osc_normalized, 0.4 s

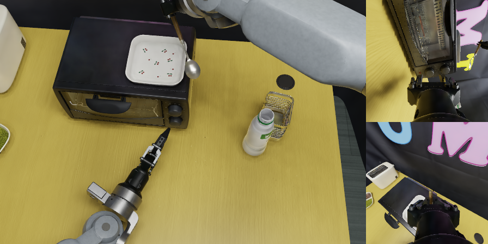R 691 53 367, 55 35 -76, 53 -85 0, 11. L 507 54 87, 92 -39 -5, -3 -21 98, 55. Camera 94 -28 995, 45 4 -89, 8 -100 0

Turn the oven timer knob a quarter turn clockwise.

[-0.007, 0.392, -0.143, -0.009, 0.021, 0.304, 0.99, 0.003, 0.000, 0.001, 0.000, 0.000, 0.000, -0.10]
